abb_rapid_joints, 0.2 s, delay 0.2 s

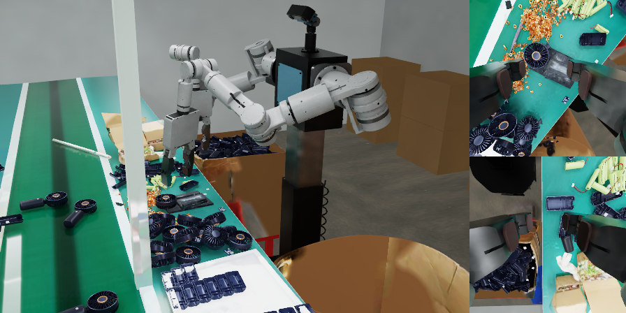R joints 155 -56 -108 -101 69 145 -50, 366 -399 114, 3 2 -100, 100 -1 3, 77. L joints -154 -111 151 -64 -47 99 -14, 545 -37 131, 9 -17 -98, -86 -51 1, 101. Camera 949 1736 879, -32 -88 -34, -94 34 0
T_ROB_R: MoveAbsJ [154.6,-56.4,-108.0,-101.3,68.5,145.1,-50.1], vmax, fine, tool0;
T_ROB_R: g_MoveTo 77.0;
T_ROB_L: MoveAbsJ [-153.7,-111.4,150.5,-64.0,-47.0,99.3,-13.5], vmax, fine, tool0;
T_ROB_L: g_MoveTo 101.4;

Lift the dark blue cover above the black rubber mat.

T_ROB_R: MoveAbsJ [148.5,-61.0,-103.0,-106.2,57.5,145.2,-13.6], vmax, fine, tool0;
T_ROB_R: g_MoveTo 77.8;
T_ROB_L: MoveAbsJ [-150.7,-102.9,147.4,-83.4,-58.1,106.5,20.1], vmax, fine, tool0;
T_ROB_L: g_MoveTo 94.6;
